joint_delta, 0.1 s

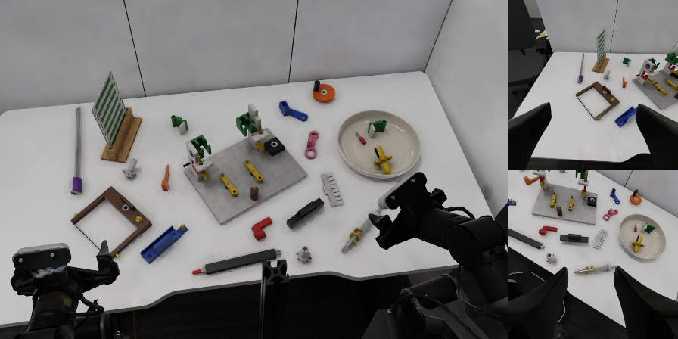R joints 16 23 -30 7 54 -23, 148 -250 237, 66 29 -69, 52 -84 15, 54. L joints 4 -1 -28 -1 60 1, 111 310 248, 88 5 -46, 5 -100 1, 100. Camera -291 43 1039, 57 -6 -82, -10 -99 0

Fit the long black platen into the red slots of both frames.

R546621471536452408486
